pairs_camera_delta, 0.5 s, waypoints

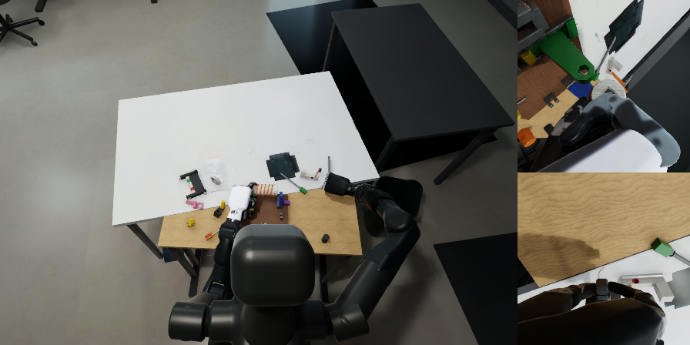R 309 68 1346, 1 16 99, -98 -20 4, 11, tips -22 109 162, -23 142 178, -27 98 112, -47 103 114, -64 103 107. L -14 80 1278, 75 -11 65, 4 -97 -22, 45, tips 48 103 159, 50 171 163, 42 111 103, 62 113 95, 77 117 89. Camera 1272, 0 -52 -85

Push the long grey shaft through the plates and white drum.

R: position x=-9 y=-74 z=-56 rotation rx=-4.7 ry=-12.1 rz=+31.0 grip=-11 index index_x=+0 index_y=+0 index_z=+0 middle middle_x=+0 middle_y=+0 middle_z=+0 | L: position x=+0 y=+2 z=+2 rotation rx=-0.1 ry=-0.1 rz=+0.0 grip=-45 thumb thumb_x=+0 thumb_y=+0 thumb_z=+0 index index_x=+0 index_y=+0 index_z=+0
